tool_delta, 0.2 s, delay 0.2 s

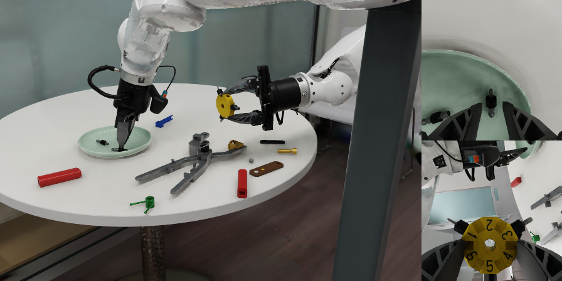R 37 316 938, -94 8 -34, 12 99 -8, 52. L -212 427 1004, -26 97 3, -10 0 -99, 22. Camera 465, 0 39 92, 100 0 0

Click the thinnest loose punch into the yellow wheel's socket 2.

R500500500500500500459 L500500518500500500499
